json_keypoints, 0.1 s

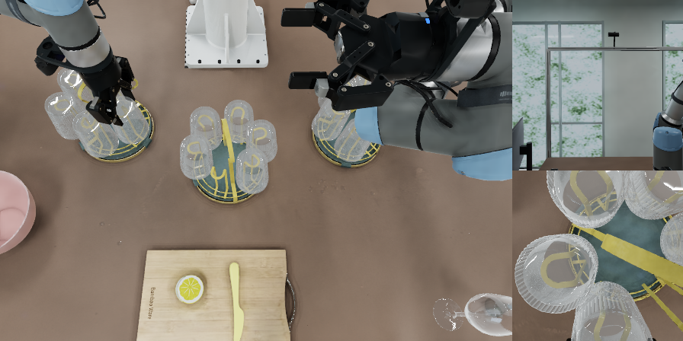R 388 -244 171, 3 6 -100, -95 30 -1, 67. L 565 52 542, -1 -100 0, -100 1 0, 88. Camera 834 -16 815, -40 9 -91, 7 100 7
{"right": {"points": [384.1, -251.5, 291.0, 429.7, -257.1, 171.9, 346.8, -230.6, 170.7]}, "left": {"points": [566.1, 171.9, 542.0, 511.3, 52.4, 541.9, 618.9, 51.5, 541.7]}}

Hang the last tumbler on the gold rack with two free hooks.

{"right": {"points": [384.2, -252.1, 279.1, 410.6, -252.0, 159.7, 365.8, -237.5, 159.1]}, "left": {"points": [566.1, 171.9, 542.2, 511.3, 52.4, 542.0, 618.9, 51.4, 541.8]}}
